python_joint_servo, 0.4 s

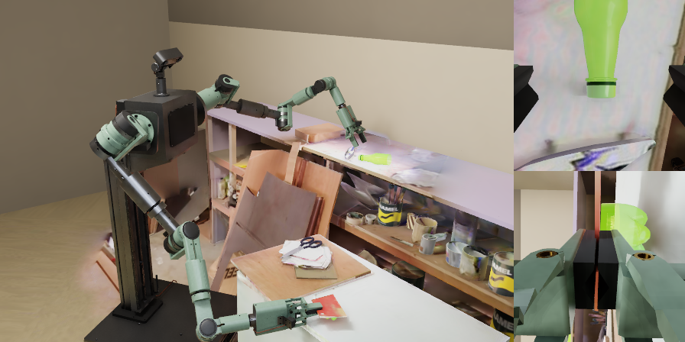R joints 135 -89 33 -37 25 88 -45, 701 -435 26, 82 58 1, 1 0 -100, 2. L joints 37 43 -73 -80 -59 87 -6, 670 572 252, 52 -17 -84, -31 -95 0, 75. Camera 938 -1615 903, -32 88 -34, 94 34 0
right.servo_j([2.358, -1.560, 0.579, -0.652, 0.434, 1.541, -0.781])
right.gripper.move(0.002)
left.servo_j([0.650, 0.755, -1.283, -1.397, -1.035, 1.519, -0.105])
left.gripper.move(0.075)

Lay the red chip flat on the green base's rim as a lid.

right.servo_j([2.363, -1.569, 0.574, -0.675, 0.436, 1.543, -0.781])
right.gripper.move(0.000)
left.servo_j([0.650, 0.761, -1.277, -1.391, -1.033, 1.518, -0.105])
